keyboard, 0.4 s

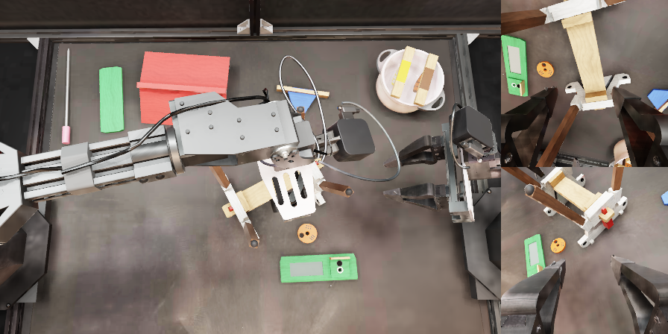R 215 576 102, -84 54 -2, 18 32 93, 46. L 40 565 100, 12 99 -4, -25 7 97, 57. Camera 705, -1 98 20, 100 1 0

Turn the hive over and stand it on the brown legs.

R> x1 L> a8 f14 s2 i1 q7 j3 z2
